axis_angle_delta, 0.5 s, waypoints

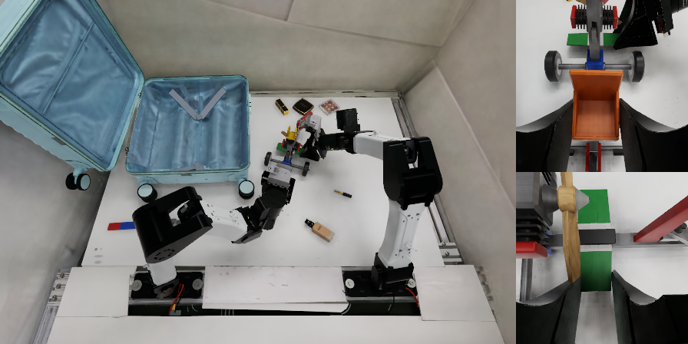R 451 -125 34, 28 82 -51, 94 -33 0, 32. L 302 -32 93, 93 -33 -17, -33 -94 0, 44. Camera -115 39 850, 51 0 -86, -1 -100 -1

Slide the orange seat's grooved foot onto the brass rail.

right position: 0.0 0.0 0.0; rotation: -0.66 0.31 -0.69 0.2; gripper: 2.1
left position: 0.9 -0.1 -1.0; rotation: 0.00 0.68 0.73 0.7; gripper: 0.0
